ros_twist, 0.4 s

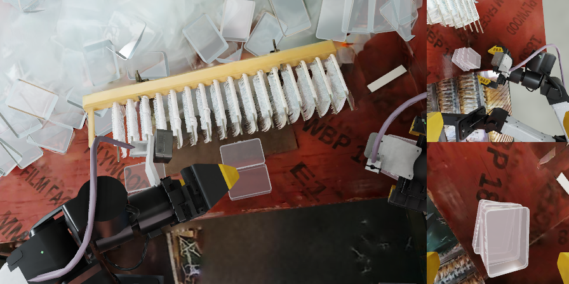R 239 -239 126, 40 14 -90, 89 -29 35, 94. L 159 67 288, 45 -85 -28, -7 -35 93, 93. Camera -4 -4 933, 32 12 -94, 4 -99 -12

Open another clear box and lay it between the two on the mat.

right_twist: {linear: {x: 0.001, y: 0.006, z: -0.014}, angular: {x: 0.02, y: 0.02, z: 0.01}}
right_gripper: {position: 0.094}
left_twist: {linear: {x: 0.000, y: 0.000, z: 0.000}, angular: {x: 0.00, y: 0.00, z: 0.00}}
left_gripper: {position: 0.094}
